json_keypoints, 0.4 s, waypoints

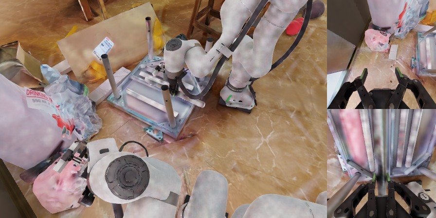R 311 -149 167, -3 -7 -100, -13 -99 8, 32. L 351 441 412, 50 0 -87, 0 -100 0, 85. Camera 100 490 1024, 22 -50 -84, -92 -40 0
{"right": {"points": [314.6, -140.2, 286.5, 314.1, -123.4, 164.9, 307.1, -174.7, 169.0]}, "left": {"points": [291.0, 440.6, 516.3, 350.9, 388.0, 412.4, 350.4, 493.0, 412.0]}}

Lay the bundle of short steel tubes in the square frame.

{"right": {"points": [433.8, -171.4, 212.1, 434.7, -161.9, 92.1, 432.4, -182.1, 92.2]}, "left": {"points": [291.0, 440.6, 516.3, 350.9, 387.7, 412.4, 350.4, 493.3, 412.0]}}
